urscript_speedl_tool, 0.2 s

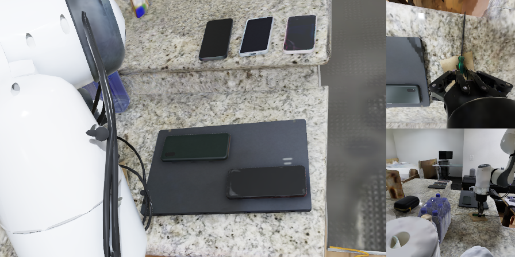R -405 765 643, -2 100 -3, -99 -2 11, 18. Camera 789, -17 69 70, 97 24 0

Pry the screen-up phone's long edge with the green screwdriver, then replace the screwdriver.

speedl(in_tool([0.001, 0.002, -0.004, -0.01, 0.00, 0.01]), a=5)
rq_move(253)
